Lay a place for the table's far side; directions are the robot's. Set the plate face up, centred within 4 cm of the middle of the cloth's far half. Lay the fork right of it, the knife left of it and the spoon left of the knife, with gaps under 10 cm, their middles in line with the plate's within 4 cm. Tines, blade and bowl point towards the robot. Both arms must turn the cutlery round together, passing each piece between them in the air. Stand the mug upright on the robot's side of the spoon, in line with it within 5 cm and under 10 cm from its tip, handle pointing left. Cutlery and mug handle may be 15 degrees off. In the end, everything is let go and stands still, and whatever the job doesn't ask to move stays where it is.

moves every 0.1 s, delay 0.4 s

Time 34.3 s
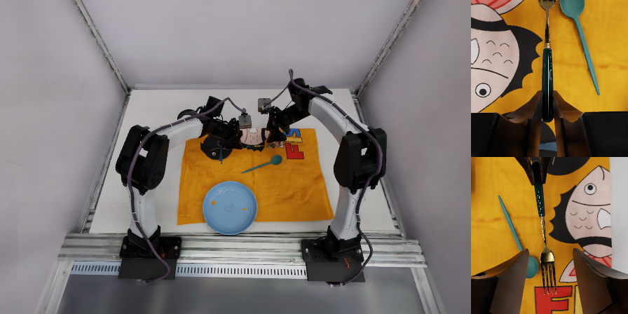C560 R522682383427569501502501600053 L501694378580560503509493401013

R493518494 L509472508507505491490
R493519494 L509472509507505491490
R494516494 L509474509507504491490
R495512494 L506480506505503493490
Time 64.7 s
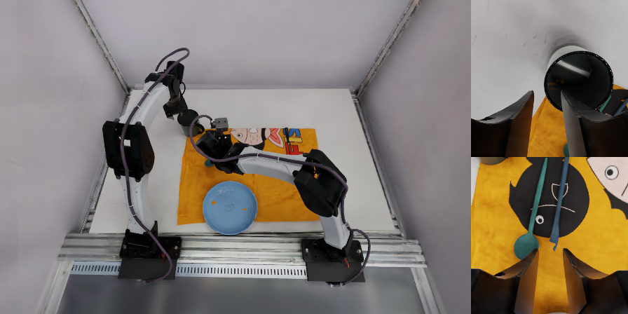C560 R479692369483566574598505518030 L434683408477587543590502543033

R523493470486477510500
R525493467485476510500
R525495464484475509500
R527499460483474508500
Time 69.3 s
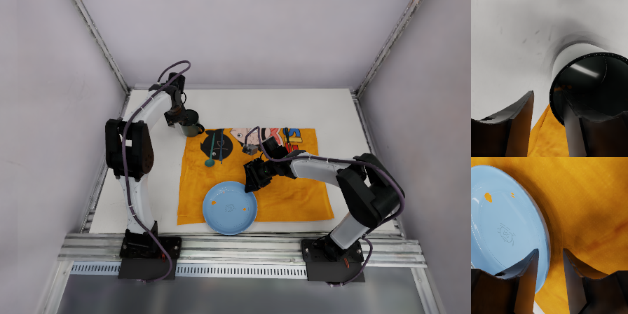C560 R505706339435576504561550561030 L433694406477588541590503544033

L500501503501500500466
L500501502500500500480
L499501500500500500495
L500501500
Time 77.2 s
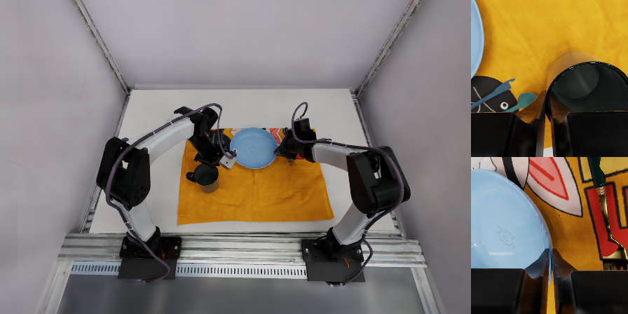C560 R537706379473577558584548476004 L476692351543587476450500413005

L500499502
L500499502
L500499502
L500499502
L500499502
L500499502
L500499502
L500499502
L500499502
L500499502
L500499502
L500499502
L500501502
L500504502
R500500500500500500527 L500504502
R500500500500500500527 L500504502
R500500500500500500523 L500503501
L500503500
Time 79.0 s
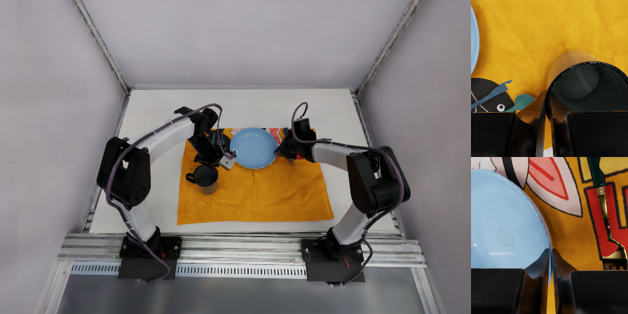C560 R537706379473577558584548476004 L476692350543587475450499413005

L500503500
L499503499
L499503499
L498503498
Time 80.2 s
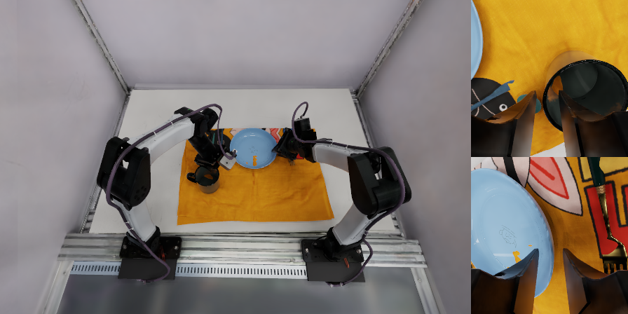C560 R537704379473577558584548476032 L476692351543587476450501413029

R511479498 L499467501
R512476499 L491467499500495500500
R513474499 L483466498500489501500
R513476499500497499500 L475465499501482500500
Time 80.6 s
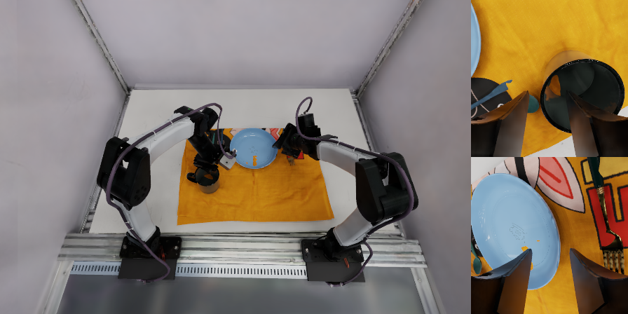C560 R538698379473576559584549475046 L476690351543587475450500413045

R514478497499496499500 L468462502503475499500
R512481498499496499500 L464464502503472499500
R509484498499496499500 L462472499501471500500
R506486498499496499500 L462480498499471501500
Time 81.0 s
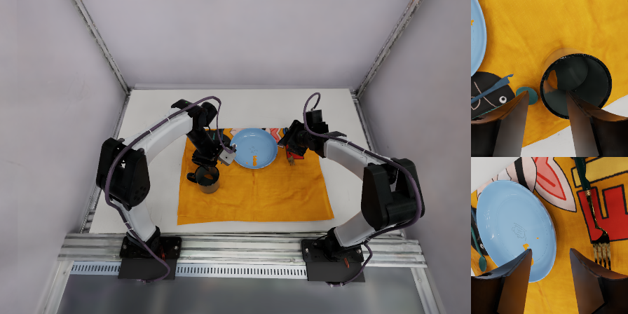C560 R544692379474576559583549473046 L473684351543587476455497411045

R504488498499495499500 L464485498499472501500
R503489499500496499500 L473488499500478501500
R502489500501496499500 L476488500501481501500
R501489500501496499500 L479489501502483501500
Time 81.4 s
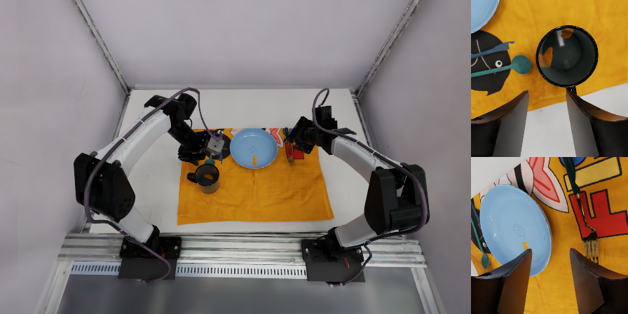C560 R548688379475577559583549472046 L464675352549587490478501403045

R501489501501496500500 L480491501501485501500
R502490501500497500500 L481491501502487501500
R502489502501497500500 L485491502503489501500
R501489502501497499500 L488492501503491501500
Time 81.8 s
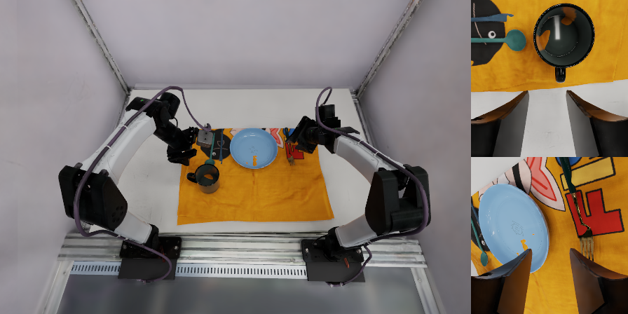C560 R549687378474577558583548472046 L456673351550587498499498400045

R500488502501497499500 L489492501503492502500
R501488502501497499500 L488492503503492502500
R501488502501497500500 L489493503503493502500
R502489502501497500500 L488493503504492501500
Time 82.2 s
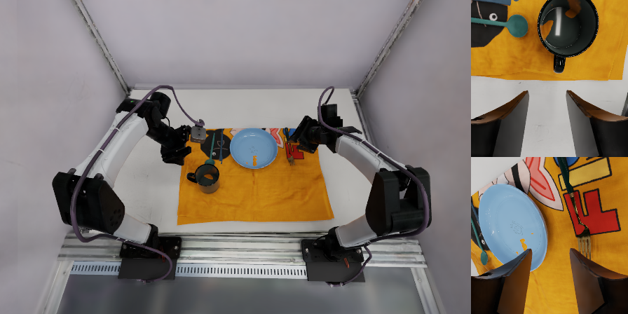C560 R550687378474577558583548472046 L451672351550587502510496401045

R502489501501497500500 L488492502504492501500
R501489502501496499500 L490492502504493501500
R499489501501496499500 L492492503504495501500
R498490502501496499500 L495494503504497502500
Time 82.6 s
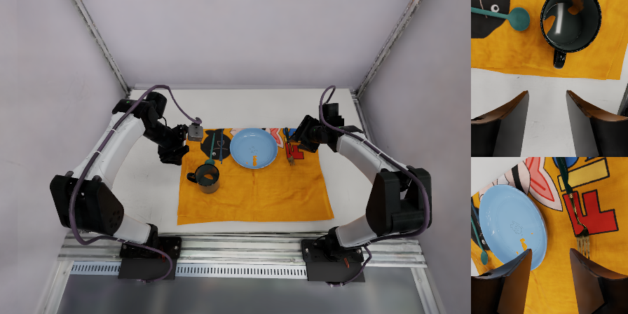C560 R551686378474577558583548472046 L449671351549587504516496401045

R498491501501497500500 L495494503504497502500
R498492501501497500500 L495494503504497502500
R498491502501497500500 L496494503504498501500
R498492502501497500500 L497494503504498501500
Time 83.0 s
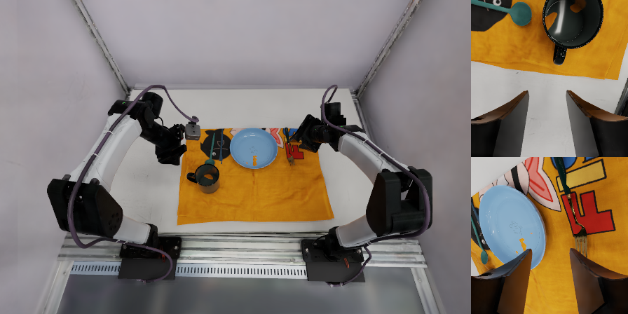C560 R552685378474578558583548472046 L447670351549587506520496402045

R499495501 L498496504503499501500
L498499504
R500502498 L499500503
L500500503
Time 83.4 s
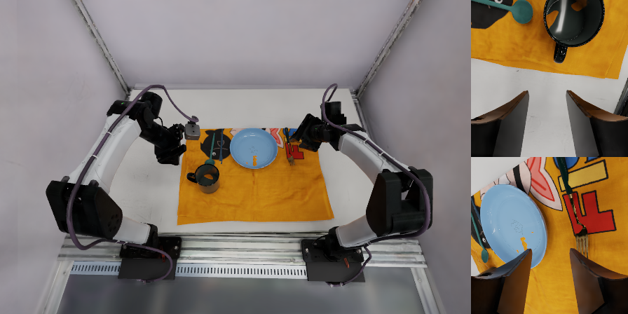C560 R552683379473577558584548474046 L447669351548587509522498402045

L501500502
hold
hold
hold
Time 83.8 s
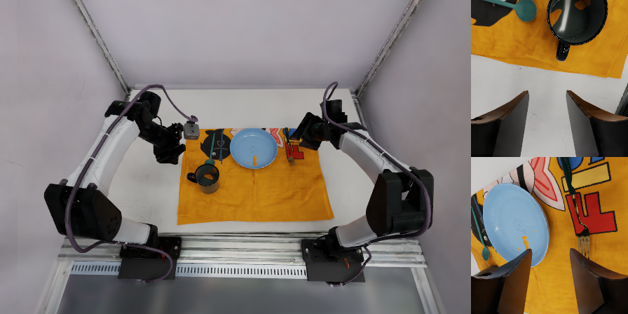C560 R552683379472577557584548475046 L446669351547587510522499403045

hold
hold
hold
hold
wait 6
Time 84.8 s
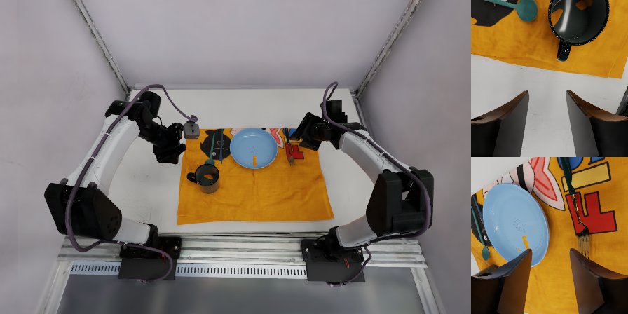C560 R552683379472577557584548475046 L446669352547587510522499403045

done
